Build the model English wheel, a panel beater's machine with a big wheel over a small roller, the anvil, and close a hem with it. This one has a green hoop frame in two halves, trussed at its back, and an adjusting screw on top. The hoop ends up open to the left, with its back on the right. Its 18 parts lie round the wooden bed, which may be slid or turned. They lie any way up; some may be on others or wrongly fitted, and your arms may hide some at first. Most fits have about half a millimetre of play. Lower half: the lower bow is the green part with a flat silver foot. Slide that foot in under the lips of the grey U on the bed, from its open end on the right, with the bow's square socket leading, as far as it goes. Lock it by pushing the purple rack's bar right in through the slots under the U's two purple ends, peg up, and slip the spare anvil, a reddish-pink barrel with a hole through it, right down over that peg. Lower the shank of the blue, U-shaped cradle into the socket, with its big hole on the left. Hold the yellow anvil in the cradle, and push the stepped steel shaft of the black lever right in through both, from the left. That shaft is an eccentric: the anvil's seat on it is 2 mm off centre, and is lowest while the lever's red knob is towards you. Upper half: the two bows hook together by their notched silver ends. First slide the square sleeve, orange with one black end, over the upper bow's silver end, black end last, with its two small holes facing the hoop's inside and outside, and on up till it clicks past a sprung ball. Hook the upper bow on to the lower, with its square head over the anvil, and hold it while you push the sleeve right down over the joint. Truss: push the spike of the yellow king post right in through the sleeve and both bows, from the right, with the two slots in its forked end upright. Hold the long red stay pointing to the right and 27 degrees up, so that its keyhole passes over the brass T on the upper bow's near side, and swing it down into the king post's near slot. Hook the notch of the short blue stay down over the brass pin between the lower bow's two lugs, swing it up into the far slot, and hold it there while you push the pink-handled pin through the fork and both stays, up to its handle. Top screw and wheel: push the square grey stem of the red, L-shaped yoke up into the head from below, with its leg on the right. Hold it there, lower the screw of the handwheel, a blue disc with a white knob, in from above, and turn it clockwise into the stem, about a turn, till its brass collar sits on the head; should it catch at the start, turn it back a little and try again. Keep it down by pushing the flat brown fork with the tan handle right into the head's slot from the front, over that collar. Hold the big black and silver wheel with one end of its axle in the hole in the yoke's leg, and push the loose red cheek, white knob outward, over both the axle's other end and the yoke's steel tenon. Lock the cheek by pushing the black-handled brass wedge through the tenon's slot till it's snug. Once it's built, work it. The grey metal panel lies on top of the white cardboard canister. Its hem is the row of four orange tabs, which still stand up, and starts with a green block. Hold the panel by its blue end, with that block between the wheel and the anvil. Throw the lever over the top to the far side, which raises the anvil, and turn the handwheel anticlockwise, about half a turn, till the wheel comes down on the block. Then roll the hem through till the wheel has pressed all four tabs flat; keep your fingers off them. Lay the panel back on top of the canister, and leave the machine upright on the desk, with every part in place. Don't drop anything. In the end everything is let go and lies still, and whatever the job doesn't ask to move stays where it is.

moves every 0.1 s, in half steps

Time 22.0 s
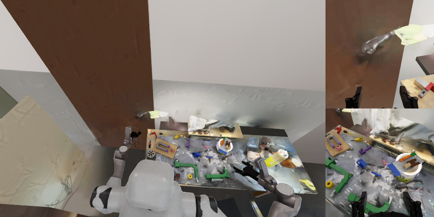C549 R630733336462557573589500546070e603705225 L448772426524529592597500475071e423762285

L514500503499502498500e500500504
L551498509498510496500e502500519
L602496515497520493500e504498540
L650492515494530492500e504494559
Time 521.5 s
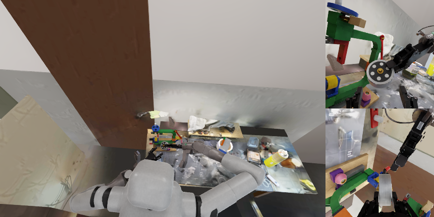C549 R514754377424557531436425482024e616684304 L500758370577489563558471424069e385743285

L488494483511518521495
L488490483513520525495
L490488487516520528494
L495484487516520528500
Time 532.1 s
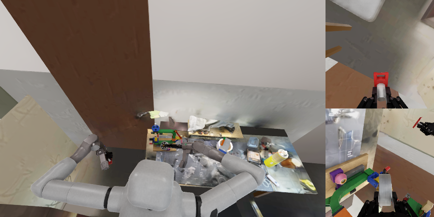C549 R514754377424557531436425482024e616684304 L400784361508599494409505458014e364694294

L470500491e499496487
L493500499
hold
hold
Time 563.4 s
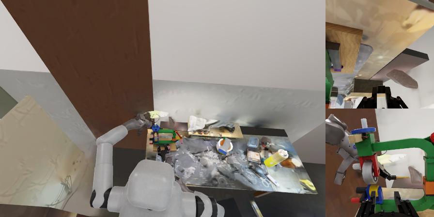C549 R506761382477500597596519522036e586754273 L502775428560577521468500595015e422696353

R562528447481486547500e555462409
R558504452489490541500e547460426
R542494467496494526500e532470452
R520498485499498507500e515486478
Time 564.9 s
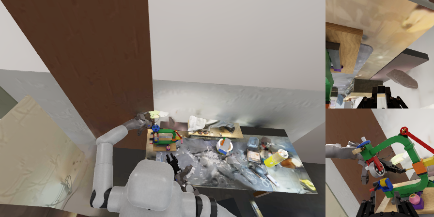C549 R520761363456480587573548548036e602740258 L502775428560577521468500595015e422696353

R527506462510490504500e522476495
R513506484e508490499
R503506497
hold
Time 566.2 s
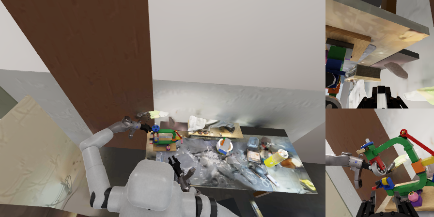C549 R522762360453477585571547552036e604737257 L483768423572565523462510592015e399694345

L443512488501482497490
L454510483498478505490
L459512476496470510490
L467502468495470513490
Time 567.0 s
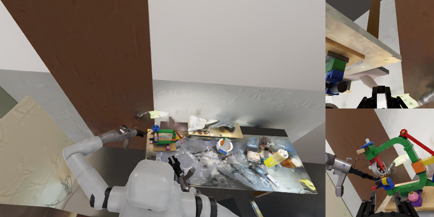C549 R522762360453477585571547552036e604737257 L468769413544578545425505566015e383690332

L498474449495472513490
L499470446495472513490
L501466445497470512490
L504464444498470512490
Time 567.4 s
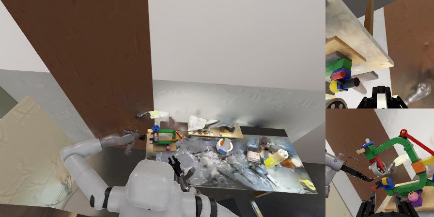C549 R522762360453477585571547552036e604737257 L466764402525584549411499545015e382689331

L508464442500470511490
L514460440502470510490
L515460437503470507490
L519458438506470504490
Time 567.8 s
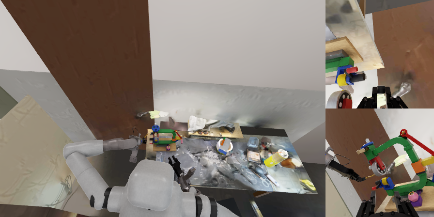C549 R522762360453477585571547552036e604737257 L467757391506584554403493521014e385685334

L523460436508468503490
L518476462505484502490e534458523
L520478465509486501490e548418521
L516470456513472499490
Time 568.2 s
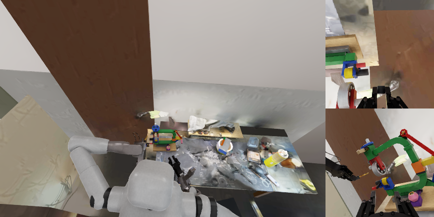C549 R522762360453477585571547552036e604737257 L471752381496582557400494502014e395675339

L527466451517472499490
L529468461521474498490e621380509
L534474477522480495490
L535478491522484495490
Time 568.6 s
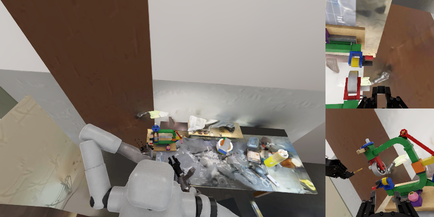C549 R522762360453477585571547552036e604737257 L478746374488574566402500483014e415656342

L532488493515486494490e584460499
L519492498510494498490
L511494511503500501490
L509496516
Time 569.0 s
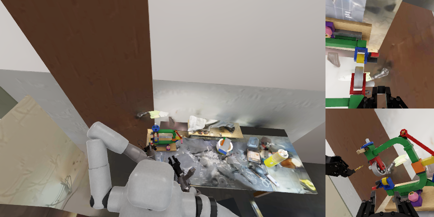C549 R522762360453477585571547552036e604737257 L482745374487571569402502479014e425651342

L510496518498500501490e519472483
L509498511496502502490e524464479
L505492517
L505494517499500503490
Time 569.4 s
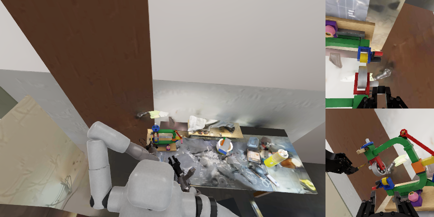C549 R522762360453477585571547552036e604737257 L485745377487573567402501480014e428647339

L506498515e517478484
L504498509e522472480
L499494509
L497496503
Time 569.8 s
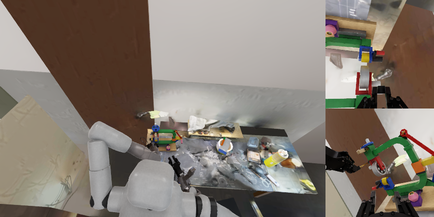C549 R522762360453477585571547552036e604737257 L486744378487573567402500480014e431644337

hold
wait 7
L499500503497502503490
L501500502496504506490
L501498508
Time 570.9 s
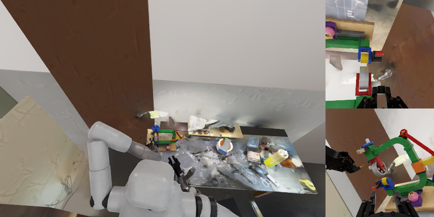C549 R522762360453477585571547552036e604737257 L486744378486574566402497482014e431643337

L502498510e513482486
L501498513e514480483
L501494517
L501498517
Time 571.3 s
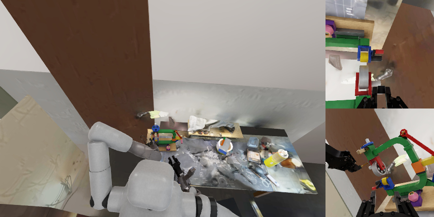C549 R522762360453477585571547552036e604737257 L485744380485574566402497482014e433641335

L503500516
L503500512
L503500512
L504500514
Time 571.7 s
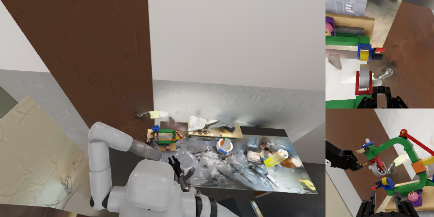C549 R522762360453477585571547552036e604737257 L486744382485574566402497482014e433641335

L503500512
L503502512
L503502516
L501500513
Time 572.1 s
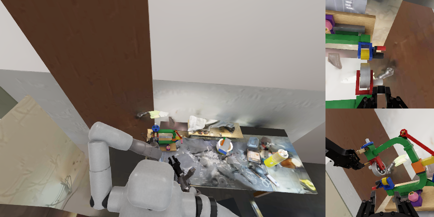C549 R522762360453477585571547552036e604737257 L486744385485574566402497482014e433642335

L501500513
L502502514
L501502513
L501502513
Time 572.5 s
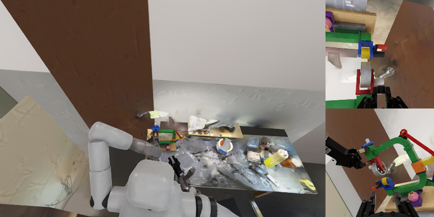C549 R522762360453477585571547552036e604737257 L486744387486574566402497482014e433642336

L502500514
L501500513
L501500513
L502500514
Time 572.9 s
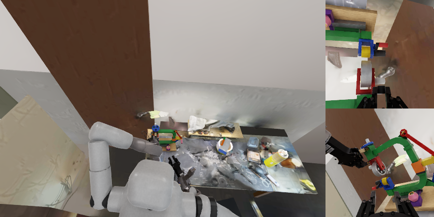C549 R522762360453477585571547552036e604737257 L486744389486574566402497482014e432643336

L501500513
L501500506
L500500504
L500500504
L502500504
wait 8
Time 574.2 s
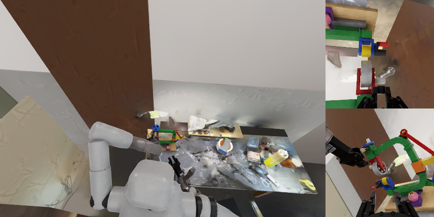C549 R522762360453477585571547552036e604737257 L486744390486574566402497482014e432643336

L500500500500500500514
hold
L499500498500500500508
L500500496
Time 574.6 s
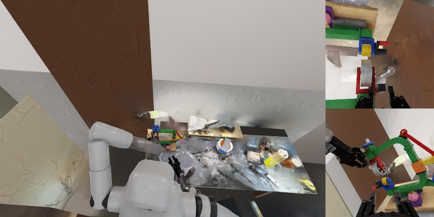C549 R522762360453477585571547552036e604737257 L486744390486574566402497482025e432643336

L500500496
L500500496
L501494491
L503488486
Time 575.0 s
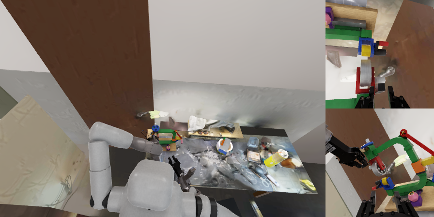C549 R522762360453477585571547552036e604737257 L486743389485574566402497481025e432643336

L504484485
L504482483
L504482483
L506480482
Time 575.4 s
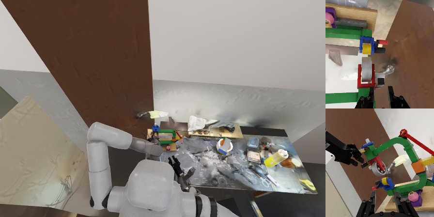C549 R522762360453477585571547552036e604737257 L487740386485574566402497481025e432641334

L504488490
L502494495
hold
hold
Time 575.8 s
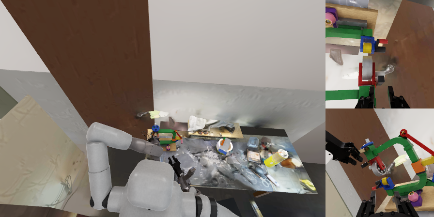C549 R522762360453477585571547552036e604737257 L487739386486574566402497482025e432640334

L499506498500500500484
L498510496500500500484
L498516494500502500490
L498518494
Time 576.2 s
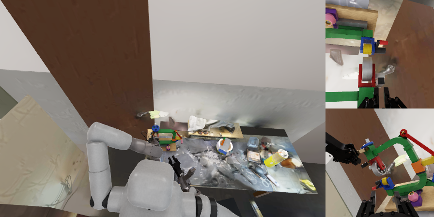C549 R522762360453477585571547552036e604737257 L487741385486573567402498482009e432641334

L496516495
L497516497498500501491
L496518495498500501491e511500500
L498518494e512500502
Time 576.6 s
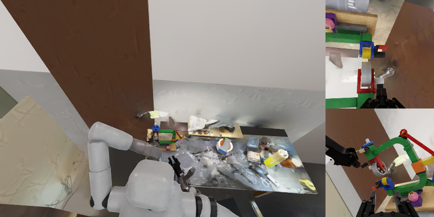C549 R522762360453477585571547552036e604737257 L486744385486574566402498482000e433641335

L497514497
L499512498
L497516497
L496518495
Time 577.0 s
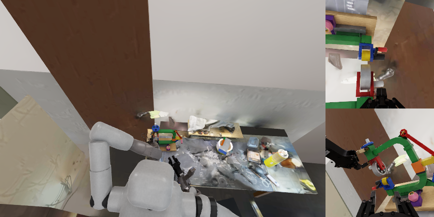C549 R522762360453477585571547552036e604737257 L486746385486574566402498482000e434642335

L498514494
L499508503
L500504511
L499502513
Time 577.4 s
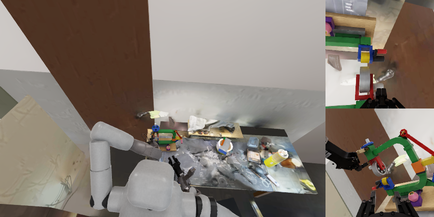C549 R522762360453477585571547552036e604737257 L486747385486574566402497482000e434643336

L499502513
L500502511e491512510
L499502509e491512508
L501502506
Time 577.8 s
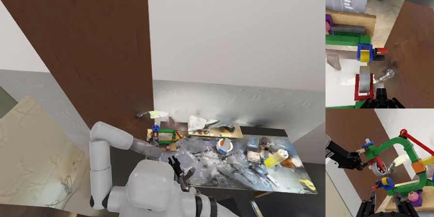C549 R522762360453477585571547552036e604737257 L486747387486574566402497482000e433644337

L501498506
L502500504
L502500504
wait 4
L500500504
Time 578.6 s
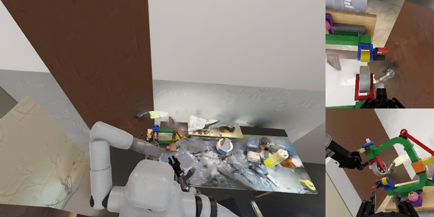C549 R522762360453477585571547552036e604737257 L486747388486574566402497482000e433644337

L500500504
L500500504
L500500504
hold
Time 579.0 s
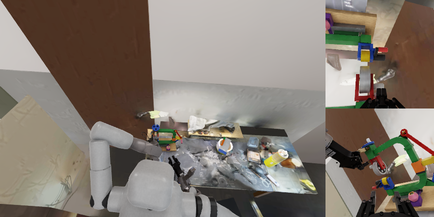C549 R522762360453477585571547552036e604737257 L486747388486574566402497482000e433644337

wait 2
L499500487
L499500472
L500492465
L503484466
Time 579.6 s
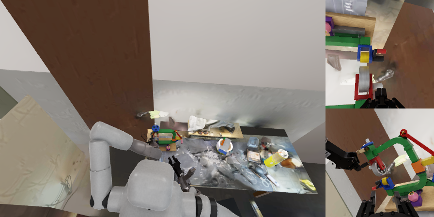C549 R522762360453477585571547552036e604737257 L486746384486574566402497482000e433643336

L501476462
L502474458
L502482473
L502492488e504488490
